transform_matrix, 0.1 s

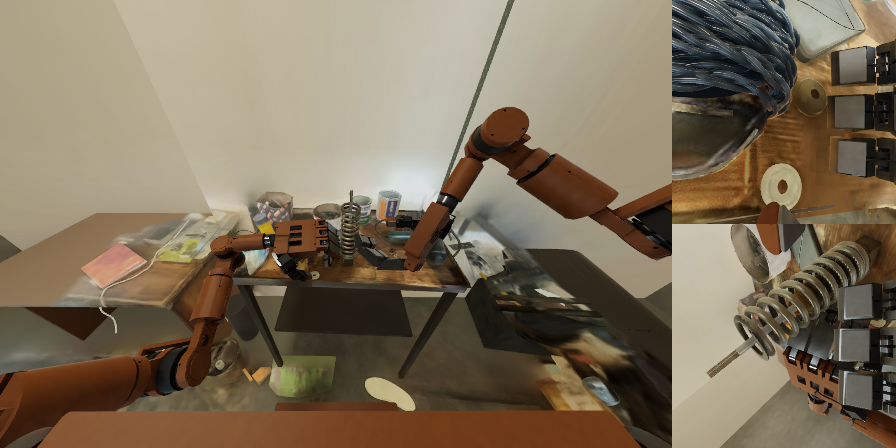R 533 -139 205, 83 55 1, 55 -83 0, 59, tips -133 -50 134, -160 -116 132, -137 -145 130, -114 -171 117. L 518 73 38, 14 7 -99, 78 -62 7, 53, tips -133 58 130, -147 118 128, -123 146 128, -97 169 116. Base. Head 0 36. Camera 82 1 547, 81 0 -59, 0 -100 0
right matrix: -0.005 0.551 0.835 0.533 -0.005 -0.835 0.551 -0.139 1.000 -0.001 0.006 0.205; gripper: 0.059; thumb: -0.133 -0.050 0.134; index: -0.160 -0.116 0.132; middle: -0.137 -0.145 0.130; ring: -0.114 -0.171 0.117
left matrix: 0.608 0.781 0.141 0.518 0.781 -0.621 0.072 0.073 0.144 0.067 -0.987 0.038; gripper: 0.053; thumb: -0.133 0.058 0.130; index: -0.147 0.118 0.128; middle: -0.123 0.146 0.128; ring: -0.097 0.169 0.116
base: 0.000 0.000 0.000
head: 0.000 0.629

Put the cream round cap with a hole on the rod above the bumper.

right matrix: -0.004 0.551 0.835 0.533 -0.005 -0.835 0.551 -0.138 1.000 -0.001 0.006 0.205; middle: -0.137 -0.144 0.130
left matrix: 0.601 0.787 0.141 0.517 0.785 -0.614 0.078 0.069 0.148 0.064 -0.987 0.027; gripper: 0.052; thumb: -0.133 0.058 0.131; index: -0.146 0.118 0.128; middle: -0.122 0.146 0.128; ring: -0.096 0.169 0.116
head: 0.000 0.628
